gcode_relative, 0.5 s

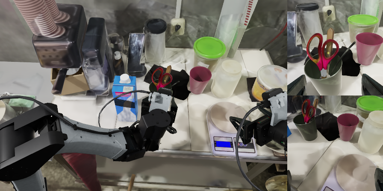R 246 -238 223, 78 45 -43, 50 -86 0, 98. L 329 3 170, 97 -19 -17, -20 -98 -4, 65. Camera -86 16 721, 61 7 -79, 7 -100 -4

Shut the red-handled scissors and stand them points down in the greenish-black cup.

T1 G91 G1 X0.0 Y0.0 Z0.0 A0.0 B0.0 C0.0 S98.2
T2 G91 G1 X-16.1 Y-1.2 Z8.1 A0.2 B-0.1 C-0.2 S87.6
